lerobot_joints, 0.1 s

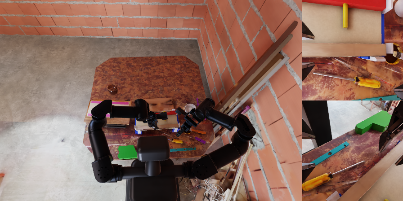R joints -98 -68 103 -117 -98 73 27, 276 -205 176, -33 50 -80, 64 -50 -58, 42. L joints -94 22 -100 -108 85 61 -5, 364 -47 132, 2 -34 -94, -100 -3 -1, 39. Camera -90 4 1328, 49 -1 -87, -4 -100 -1
{"right_j1.pos": -97.9, "right_j2.pos": -67.8, "right_j3.pos": 102.5, "right_j4.pos": -116.9, "right_j5.pos": -98.4, "right_j6.pos": 73.2, "right_j7.pos": 26.9, "right_grip.pos": 39, "left_j1.pos": -94.1, "left_j2.pos": 21.6, "left_j3.pos": -100.4, "left_j4.pos": -107.6, "left_j5.pos": 85.0, "left_j6.pos": 60.9, "left_j7.pos": -4.7, "left_grip.pos": 37}

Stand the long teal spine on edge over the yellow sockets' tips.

{"right_j1.pos": -97.6, "right_j2.pos": -68.5, "right_j3.pos": 103.0, "right_j4.pos": -124.2, "right_j5.pos": -92.1, "right_j6.pos": 72.4, "right_j7.pos": 25.7, "right_grip.pos": 40, "left_j1.pos": -94.1, "left_j2.pos": 21.6, "left_j3.pos": -100.4, "left_j4.pos": -107.6, "left_j5.pos": 85.0, "left_j6.pos": 60.9, "left_j7.pos": -4.7, "left_grip.pos": 38}
